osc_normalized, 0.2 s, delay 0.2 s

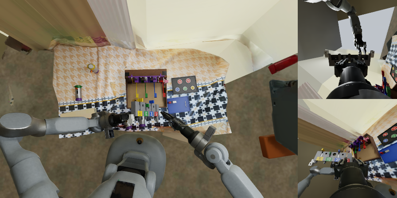R 395 -108 262, 46 80 -39, 14 -50 -86, 24. L 376 -20 318, 33 -83 46, 9 -46 -89, 13. Camera 364 -40 1082, 10 2 -99, 18 -98 0

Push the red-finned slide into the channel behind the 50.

[0.103, -0.016, -0.025, -0.317, -0.166, 0.133, 0.58, 0.000, 0.000, 0.000, 0.000, 0.000, 0.000, 1.00]
